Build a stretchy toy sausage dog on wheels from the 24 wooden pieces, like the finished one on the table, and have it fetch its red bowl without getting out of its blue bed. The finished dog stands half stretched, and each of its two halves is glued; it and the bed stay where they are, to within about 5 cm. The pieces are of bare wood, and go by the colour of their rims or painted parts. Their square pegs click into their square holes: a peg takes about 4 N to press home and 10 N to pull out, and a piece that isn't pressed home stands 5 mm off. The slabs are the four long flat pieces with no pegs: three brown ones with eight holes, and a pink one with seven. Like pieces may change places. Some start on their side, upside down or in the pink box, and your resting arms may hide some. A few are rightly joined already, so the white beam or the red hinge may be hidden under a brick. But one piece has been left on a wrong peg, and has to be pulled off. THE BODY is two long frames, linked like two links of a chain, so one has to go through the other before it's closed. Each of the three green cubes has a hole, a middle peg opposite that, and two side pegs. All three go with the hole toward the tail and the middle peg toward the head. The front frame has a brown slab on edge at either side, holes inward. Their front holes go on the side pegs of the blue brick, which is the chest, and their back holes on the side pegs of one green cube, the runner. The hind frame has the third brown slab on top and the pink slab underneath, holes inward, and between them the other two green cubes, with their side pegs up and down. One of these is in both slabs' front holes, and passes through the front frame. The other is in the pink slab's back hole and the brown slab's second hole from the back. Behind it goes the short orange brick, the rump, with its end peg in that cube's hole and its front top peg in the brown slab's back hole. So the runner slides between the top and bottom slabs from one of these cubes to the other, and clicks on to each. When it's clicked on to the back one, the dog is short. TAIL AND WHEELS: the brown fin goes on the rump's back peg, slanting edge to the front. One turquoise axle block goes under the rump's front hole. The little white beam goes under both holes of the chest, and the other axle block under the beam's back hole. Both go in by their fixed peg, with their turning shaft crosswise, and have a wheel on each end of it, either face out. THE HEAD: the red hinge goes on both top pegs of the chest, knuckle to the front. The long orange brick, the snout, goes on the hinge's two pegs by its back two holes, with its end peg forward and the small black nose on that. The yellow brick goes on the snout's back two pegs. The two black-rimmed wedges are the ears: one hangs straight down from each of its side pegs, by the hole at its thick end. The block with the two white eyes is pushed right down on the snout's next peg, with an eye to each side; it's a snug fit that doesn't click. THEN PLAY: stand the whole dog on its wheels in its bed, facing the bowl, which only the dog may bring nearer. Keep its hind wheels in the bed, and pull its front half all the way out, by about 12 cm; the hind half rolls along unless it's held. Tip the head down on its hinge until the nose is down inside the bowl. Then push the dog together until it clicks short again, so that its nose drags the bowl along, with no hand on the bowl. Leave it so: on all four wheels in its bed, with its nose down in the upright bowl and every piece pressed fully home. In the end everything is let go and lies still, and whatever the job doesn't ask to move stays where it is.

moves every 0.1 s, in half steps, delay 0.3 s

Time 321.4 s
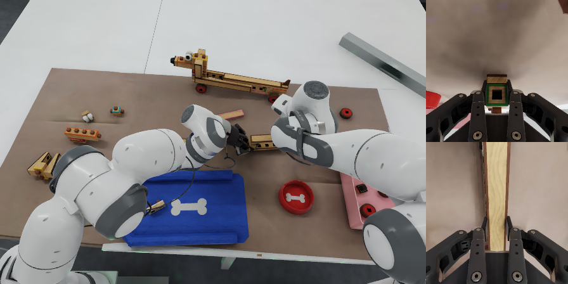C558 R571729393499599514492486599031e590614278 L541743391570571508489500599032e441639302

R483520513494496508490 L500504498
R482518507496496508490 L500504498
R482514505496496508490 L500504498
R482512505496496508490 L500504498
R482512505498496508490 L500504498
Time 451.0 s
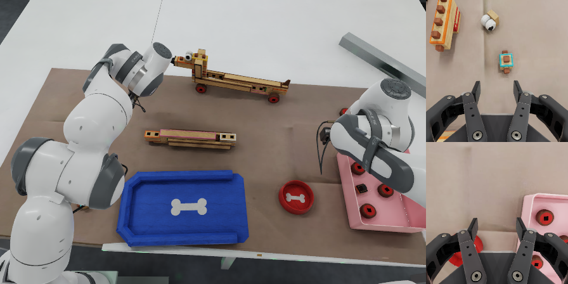C558 R608707375500599517600500501065e605607250 L411723426445584503507502600055e425635310

R593502477490500499500 L464538528505500526500
R577502484492502498500 L474532528505502522500
R579516485490502499500 L484520527507502518500
R579532487488502499500 L496508526509502514500
R589546487486500497500 L500500526509502512500
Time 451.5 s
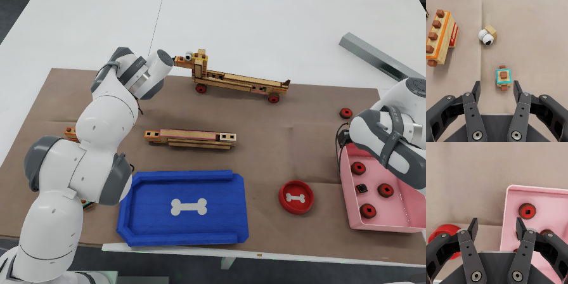C558 R622707372500599513600500502065e607608250 L403727428435576502506503600055e428640314

R588568489484502497500 L502496526509504510500
R580580491484502497500 L501498524507504510500
R568584496486502497500 L501500520506502508500
R554572501488502495500 L501504512504502506500
R542566504492502494500 L500504508
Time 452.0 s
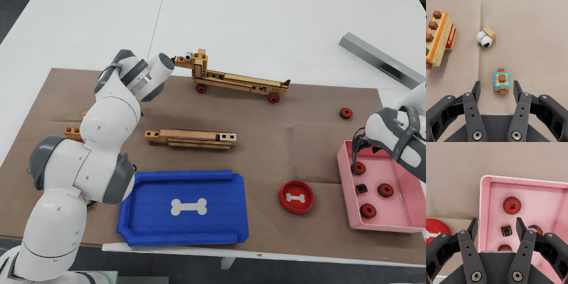C558 R636711368498600507600502503065e608608254 L400729430432573503506502600055e429642315

R534556506494502496500
R528550504
R528544502 L498496498
R526538502 L498496498
R524536501
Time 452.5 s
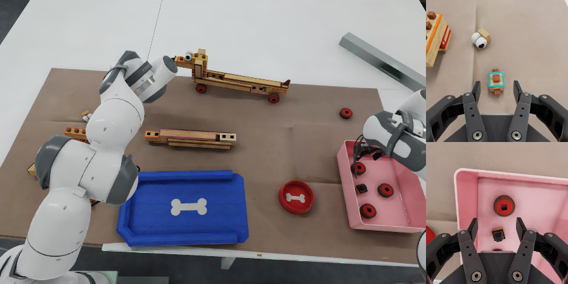C558 R641722367499600501600501503065e607609262 L401730432430571505507500600055e430644316

R522534499 L502500496
R522534499498502496500 L502500496
R522536497 L502500496
R520532497 L502500496
R520526495 L502500496
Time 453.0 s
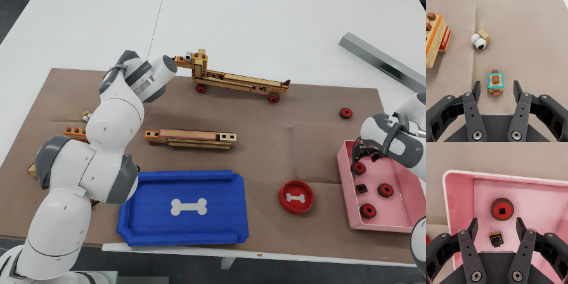C558 R643727368499600501600501503065e606610266 L400729432429571505507500600055e430644316

R518522495 L502500496
R518518495 L502500496
R518518495 L502500496
R518518495 L502500496
R514516495 L502500496
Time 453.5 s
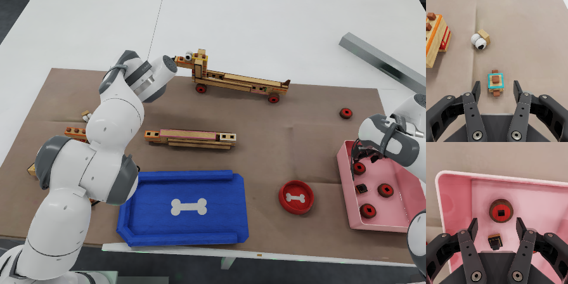C558 R643729368499600500600501503065e606610268 L400729432429571505507500600055e430644316

R508512496 L502502496
R500506498 L500502496
R496502500 L500502496
R494498502 L498502496
R496498500 L498502496
